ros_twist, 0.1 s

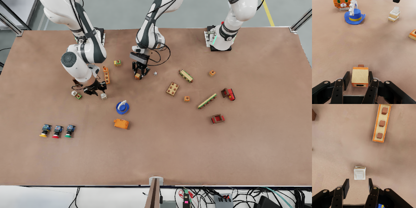R 442 -364 74, 1 0 -100, -40 92 -1, 46. L 286 -126 11, 61 -33 -72, -48 -88 -1, 45. Camera 826 28 928, -33 -2 -94, 0 100 -2

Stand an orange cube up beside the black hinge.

right_twist: {linear: {x: 0.000, y: 0.000, z: 0.000}, angular: {x: 0.00, y: 0.00, z: 0.00}}
right_gripper: {position: 0.046}
left_twist: {linear: {x: 0.000, y: 0.000, z: 0.000}, angular: {x: 0.00, y: 0.00, z: 0.00}}
left_gripper: {position: 0.045}
